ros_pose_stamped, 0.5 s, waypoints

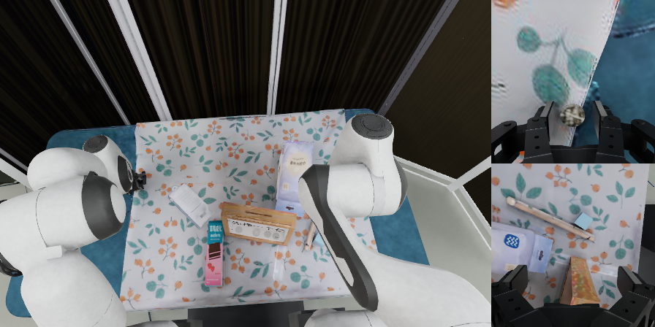R 322 -250 308, -4 -1 -100, -100 1 4, 85. L 521 381 18, 0 0 -100, -28 96 0, 37. Camera 44 -15 1080, 46 -2 -89, -7 -100 -1
right_pose: {position: {x: 0.3222, y: -0.2503, z: 0.3084}, orientation: {x: 0.703, y: -0.711, z: -0.011, w: 0.015}}
right_gripper: {position: 0.0849}
left_pose: {position: {x: 0.5213, y: 0.3814, z: 0.0184}, orientation: {x: -0.144, y: 0.990, z: -0.001, w: 0.001}}
left_gripper: {position: 0.0369}

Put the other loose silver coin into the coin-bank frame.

left_pose: {position: {x: 0.5204, y: 0.3805, z: 0.0188}, orientation: {x: -0.143, y: 0.990, z: -0.001, w: -0.002}}
left_gripper: {position: 0.0004}
